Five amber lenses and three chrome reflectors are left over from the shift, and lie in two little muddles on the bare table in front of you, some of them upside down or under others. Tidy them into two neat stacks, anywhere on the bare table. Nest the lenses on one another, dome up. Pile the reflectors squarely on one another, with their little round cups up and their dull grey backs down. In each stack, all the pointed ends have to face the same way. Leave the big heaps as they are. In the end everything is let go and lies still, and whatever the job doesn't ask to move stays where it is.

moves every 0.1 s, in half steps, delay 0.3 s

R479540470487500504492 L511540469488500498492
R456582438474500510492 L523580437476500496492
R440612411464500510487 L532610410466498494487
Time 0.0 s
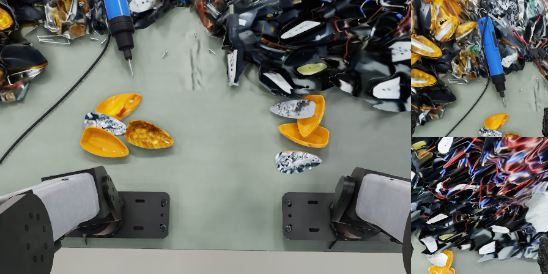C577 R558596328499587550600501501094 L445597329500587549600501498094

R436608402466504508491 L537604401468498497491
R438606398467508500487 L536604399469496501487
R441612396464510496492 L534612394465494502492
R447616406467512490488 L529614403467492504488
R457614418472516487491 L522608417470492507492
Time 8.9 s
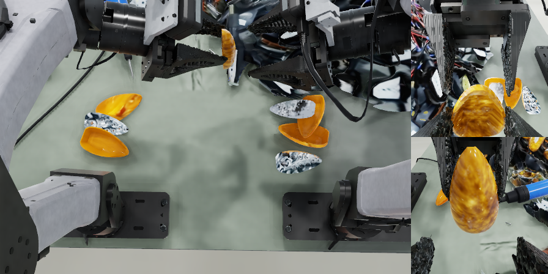C577 R509636310405532498499504600063 L501631310593536499499499400040

R499490504 L502488498499502494500
R500494500 L502494500
hold
hold
hold
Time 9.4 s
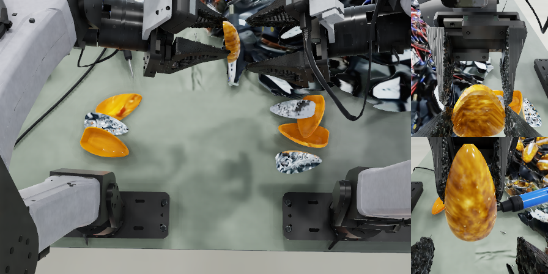C577 R508634311404527500501502600063 L502628311596529499499499400040

hold
hold
R490500498498498498500
R478500496498494498500
R470500497498492498500
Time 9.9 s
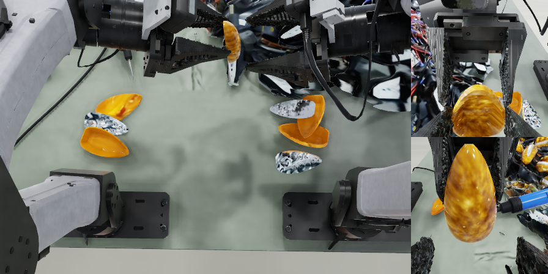C577 R508633311404527500501501600063 L502628311596528499499499400040

R470504499498492498500
R477506502
R483508503496498499500
R491508503496500499495
R496510501494500499495
R498510502494502499495
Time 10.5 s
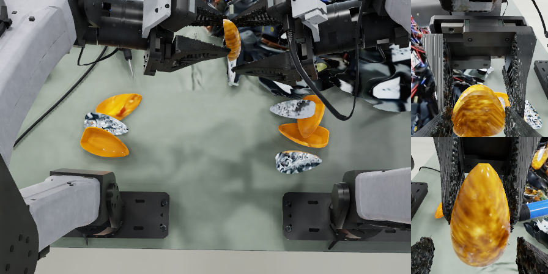C577 R503632310404528495494499600063 L502627311596528499499499400040

R496510501494502499495
R496510499496500499495
R498508500496500499495
R500504500498500500495
R500504500498500500495
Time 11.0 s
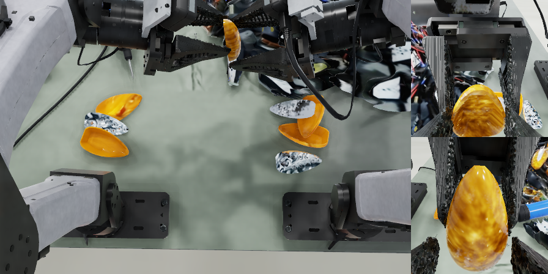C577 R502633310404528495495500600055 L502627311596528499499499400040

R500504500498500500495
R500504500498500500495
R500502500498500500495
R500502498498500500495
R500502498498500500495
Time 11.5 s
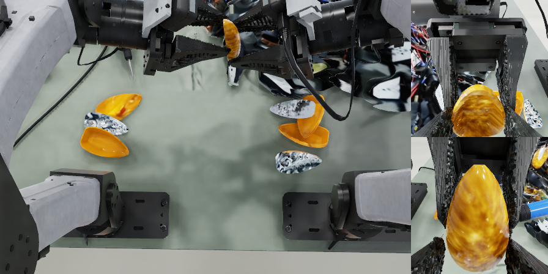C577 R502633310404528495495501600047 L502628311596528499499499400040

R501502496498500500495
R501502496498500500495
R501502496498500500495
R501502496498500500508
hold
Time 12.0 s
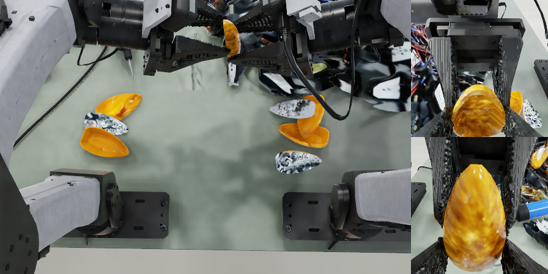C577 R502633311404528495495500600041 L502628311596528499499499400040

hold
hold
L500500500500500500526
L500500500500500500526
L500500500500500500514
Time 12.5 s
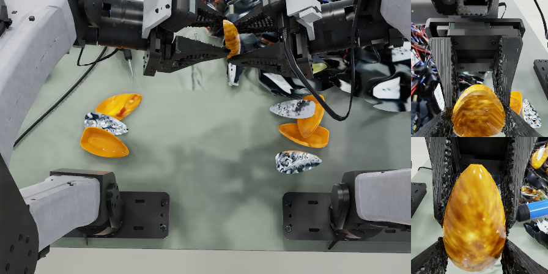C577 R502633311404528495495500600041 L502628311596529499499499400040

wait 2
R499498504
R503498505 L498498500
R505496505 L494498501
R530502505502500486500 L469504501500500512500
R554510507505500472500 L446514497498500526500
R544522493469498456500 L423530477459476538500
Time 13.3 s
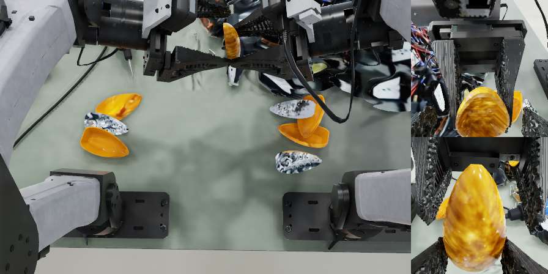C577 R502633310404528494495502600041 L502627311596529499499500400065

R520536469430494445500 L414548447422452543500
R499546449402500432500 L409558428393430542500
R495552444390512420500 L411560418378414538500
R499552445394530407500 L413566416371402531500
R501552449402542398500 L413570416368392526500
